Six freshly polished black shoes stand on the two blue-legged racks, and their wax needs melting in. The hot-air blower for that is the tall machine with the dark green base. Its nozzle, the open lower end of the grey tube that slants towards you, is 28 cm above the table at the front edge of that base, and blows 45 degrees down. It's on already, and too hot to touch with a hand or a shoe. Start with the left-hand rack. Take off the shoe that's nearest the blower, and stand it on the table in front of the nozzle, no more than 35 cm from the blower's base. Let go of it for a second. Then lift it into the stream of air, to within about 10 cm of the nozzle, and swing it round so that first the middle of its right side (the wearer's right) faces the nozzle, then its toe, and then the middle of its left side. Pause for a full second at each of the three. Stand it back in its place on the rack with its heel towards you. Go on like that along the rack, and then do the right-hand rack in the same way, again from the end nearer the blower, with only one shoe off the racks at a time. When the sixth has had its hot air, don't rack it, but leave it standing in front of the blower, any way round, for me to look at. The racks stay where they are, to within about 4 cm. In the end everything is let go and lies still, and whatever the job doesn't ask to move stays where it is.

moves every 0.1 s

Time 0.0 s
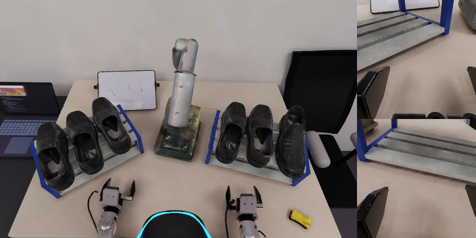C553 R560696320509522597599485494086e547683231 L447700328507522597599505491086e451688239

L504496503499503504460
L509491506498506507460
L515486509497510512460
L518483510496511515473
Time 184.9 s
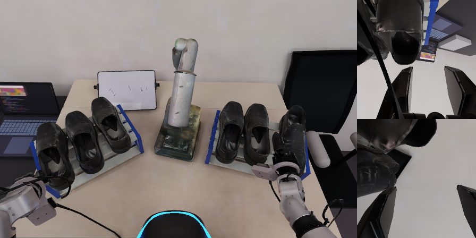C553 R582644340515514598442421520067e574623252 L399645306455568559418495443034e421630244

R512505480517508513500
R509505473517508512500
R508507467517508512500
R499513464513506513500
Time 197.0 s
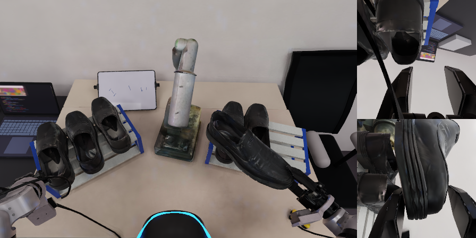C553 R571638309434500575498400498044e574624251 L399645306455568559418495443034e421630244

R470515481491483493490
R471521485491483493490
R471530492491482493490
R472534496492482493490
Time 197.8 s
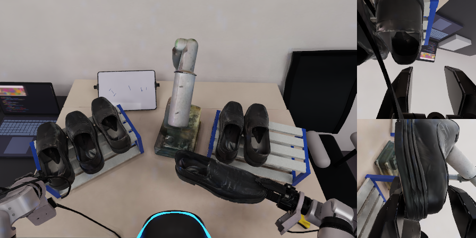C553 R555654307414516548486401508044e575627256 L399645306455568559418495443034e421630244

R482526510500490499490
R480529510500489500490
R480527509499490500490
R480527508500490499490
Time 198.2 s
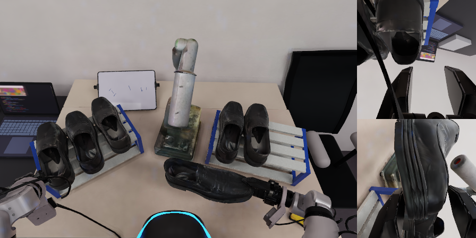C553 R549663311409516538485401507044e575633262 L399645306455568559418495443034e421630244

R478528509500490499490
R478526507500490500490
R478525507501491500490
R475526507501491500490
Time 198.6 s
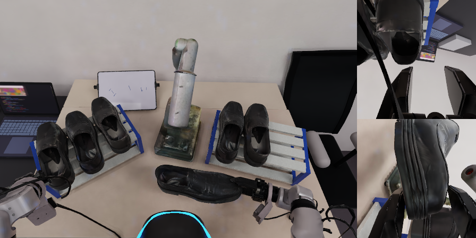C553 R542672314406516529485401505044e574640269 L399645306455568559418495443034e421630244

R476524505501491500490
R476525504501491499490
R474527504501491499490
R475523502500491499490e490521513
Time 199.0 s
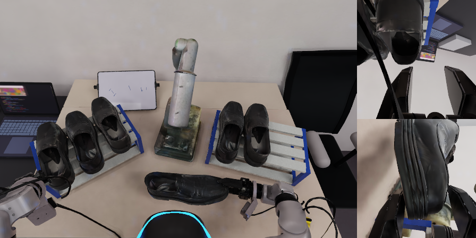C553 R533681316403515520485401503044e571647275 L399645306455568559418495443034e421630244

R478521502501493499490
R479516502502493499490
R477514502502493500490
R486508500502495500490
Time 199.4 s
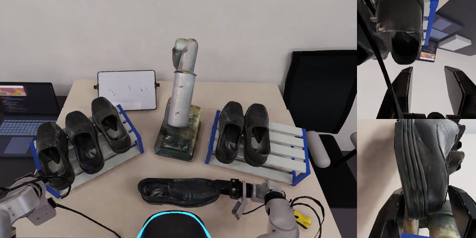C553 R528687316403516515484401502044e567652278 L399645306455568559418495443034e421630244

R489508499501496500490
R491509499501496500490
R489511498501495500490
R491509498501496500490
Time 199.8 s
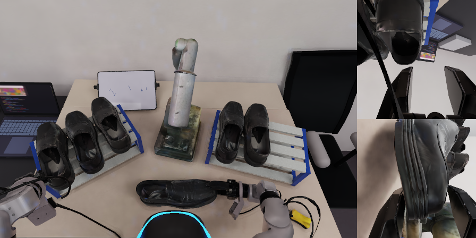C553 R526691317402517514483402501044e565655279 L399645306455568559418495443034e421630244

R493507498501497501490
R494506498501497501490
R495508497500497501490
R495509496500497500490
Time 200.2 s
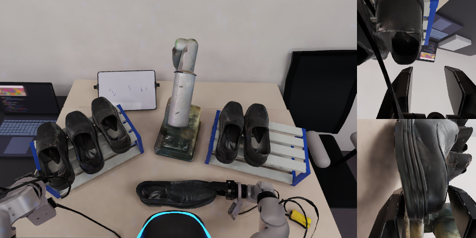C553 R526693317402517514483401500044e564656280 L399645306455568559418495443034e421630244

R495505496500497501490
R495502497500497500490
R494502497500497500490
R494501497500496500490
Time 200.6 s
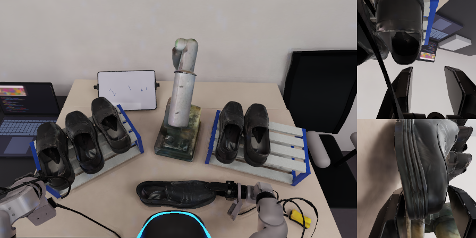C553 R526694317402516514484401500044e563657280 L399645306455568559418495443034e421630244

R494501497500496500490
R494501496500496500490
R496501497
R496501497
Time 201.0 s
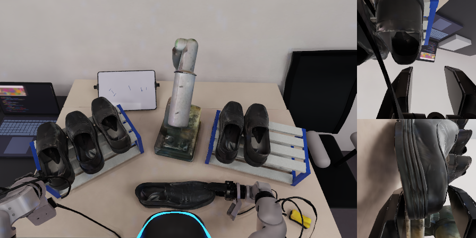C553 R525694317402516512484401499044e563657281 L399645306455568559418495443034e421630244

R498501499
hold
hold
hold
hold
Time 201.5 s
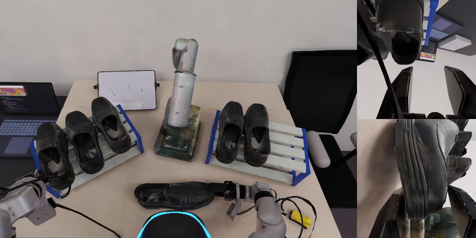C553 R524694316402516511484401499044e562657281 L399645306455568559418495443034e421630244

R500500500500500499540
R501500500500500499540
R501500500500501499536
R501500501500501500516
